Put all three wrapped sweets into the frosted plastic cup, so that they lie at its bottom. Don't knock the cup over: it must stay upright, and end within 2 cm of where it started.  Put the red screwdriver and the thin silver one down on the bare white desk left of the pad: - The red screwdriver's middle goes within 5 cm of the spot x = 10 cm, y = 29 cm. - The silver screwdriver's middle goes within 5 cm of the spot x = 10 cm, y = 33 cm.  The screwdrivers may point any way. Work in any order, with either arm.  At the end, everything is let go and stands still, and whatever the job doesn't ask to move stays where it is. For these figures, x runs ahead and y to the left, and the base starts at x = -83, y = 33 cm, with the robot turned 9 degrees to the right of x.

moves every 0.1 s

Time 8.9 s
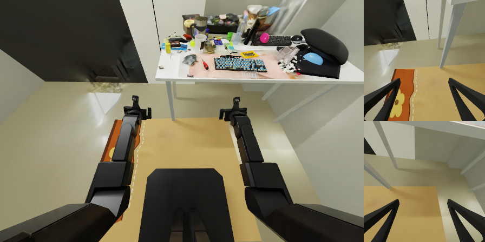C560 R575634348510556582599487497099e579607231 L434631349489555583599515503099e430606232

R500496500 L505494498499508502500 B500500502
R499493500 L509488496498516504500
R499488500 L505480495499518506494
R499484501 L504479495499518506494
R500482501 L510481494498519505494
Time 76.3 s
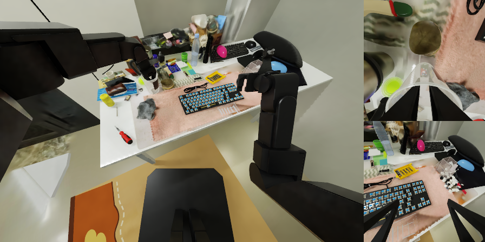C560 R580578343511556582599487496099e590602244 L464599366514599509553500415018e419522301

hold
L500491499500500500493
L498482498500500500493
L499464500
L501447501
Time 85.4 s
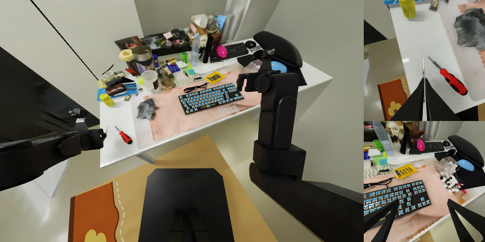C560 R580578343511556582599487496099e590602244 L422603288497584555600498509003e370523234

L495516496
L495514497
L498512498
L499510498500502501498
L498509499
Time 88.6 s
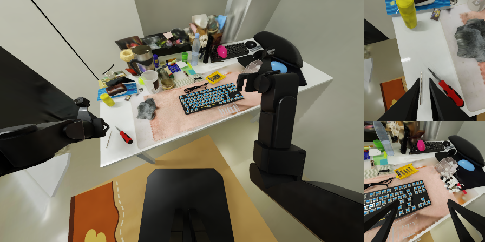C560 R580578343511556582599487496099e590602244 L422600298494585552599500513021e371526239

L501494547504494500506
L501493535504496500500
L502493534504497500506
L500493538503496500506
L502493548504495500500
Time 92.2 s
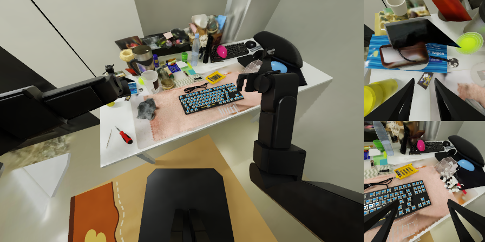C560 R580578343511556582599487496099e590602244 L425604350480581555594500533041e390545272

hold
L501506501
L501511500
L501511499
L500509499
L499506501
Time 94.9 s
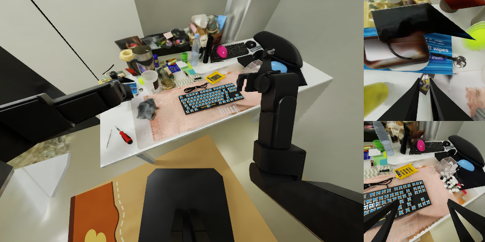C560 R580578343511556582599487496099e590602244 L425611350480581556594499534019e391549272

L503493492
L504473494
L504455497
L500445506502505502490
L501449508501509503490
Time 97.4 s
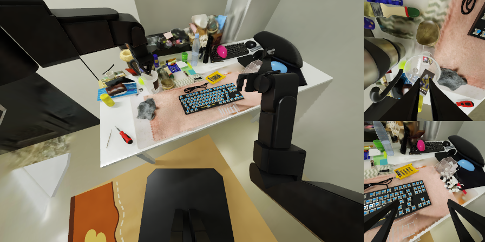C560 R580578343511556582599487496099e590602244 L463582362498599514554513417018e414513298

L496518510500503505490
L492521508
L492514505
L493518501
L496516503
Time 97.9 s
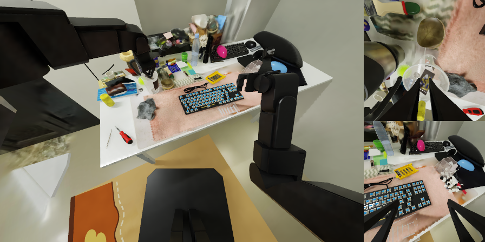C560 R580578343511556582599487496099e590602244 L462589365497599515553514416018e418515300

L496518503
L495513501
L495510502
L495508504
L495510502
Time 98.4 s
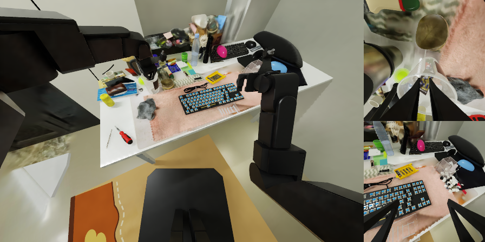C560 R580578343511556582599487496099e590602244 L462595366497599515553514416018e420518301

L495510501
L495508502
L496508502
L496507502
L496505501
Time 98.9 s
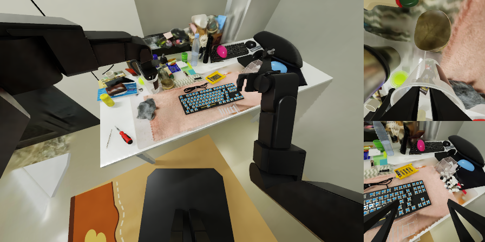C560 R580578343511556582599487496099e590602244 L462598366496599514553514416018e421520302

L496503501
L496501501
L496501501
L496501501
L496501501
L496501501
L498500501
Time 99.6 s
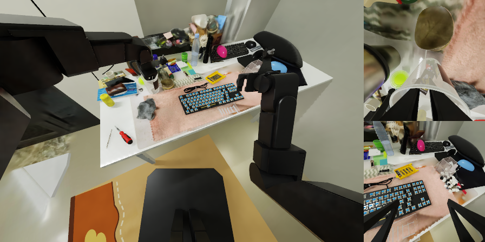C560 R580578343511556582599487496099e590602244 L461599367495599514553515416018e421520302

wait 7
L500496500
L500495499
L500496499500500499514
L500497499500500499510
L500497499500500499508
L500497499
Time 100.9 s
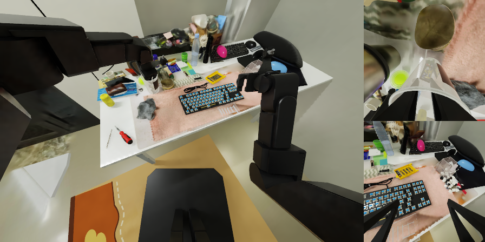C560 R580578343511556582599487496099e590602244 L461599367494599514553515416024e422520302

L500497499
L500497499
L501488498500500499496
L502479497
L502467498
L500461501
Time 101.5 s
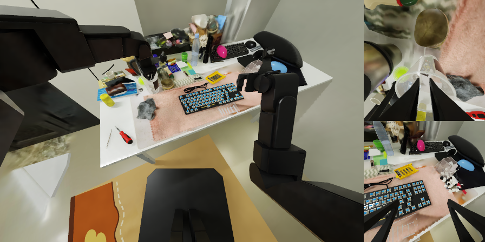C560 R580578343511556582599487496099e590602244 L461592365493599513552515416020e420516301

L500457502501500499507
L501457501501500499507
L502458501501500498522
L501459501501500498519
L500473501501500498511
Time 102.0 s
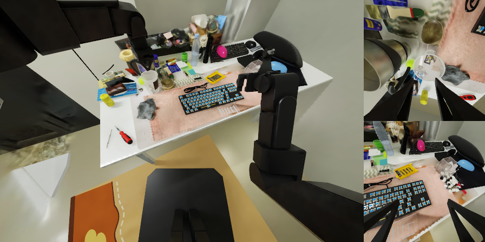C560 R580578343511556582599487496099e590602244 L461575366493599514552515416044e419508300

L500487500e498488497
L500497498e499493498
L496497499
L498497499
L498498499
L498497499
L498497499
L498497499
L498497499
L498497499
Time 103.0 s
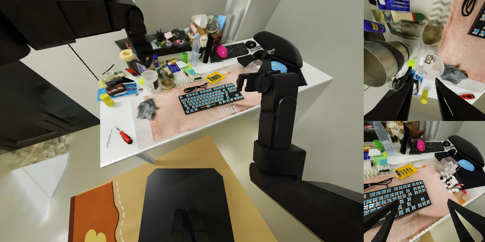C560 R580578343511556582599487496099e590602244 L462573366495599514552515416044e419505299

L498498499
hold
hold
hold
hold
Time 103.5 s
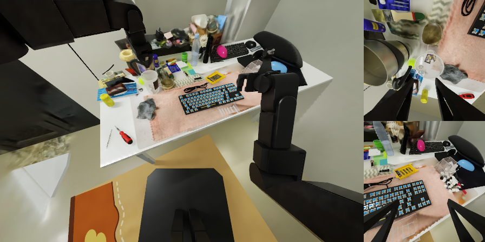C560 R580578343511556582599487496099e590602244 L461573366495599514552515416044e418505299

hold
hold
hold
hold
hold
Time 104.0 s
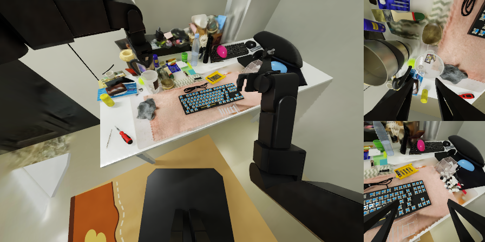C560 R580578343511556582599487496099e590602244 L461572366495599514552515416044e418505299

hold
hold
hold
hold
hold
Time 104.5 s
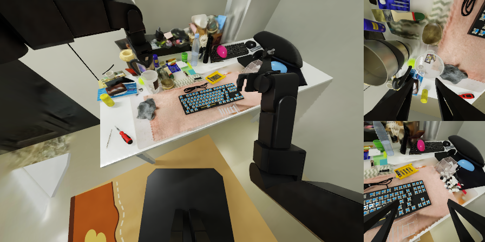C560 R580578343511556582599487496099e590602244 L461572366495599514552515416044e418505299

done
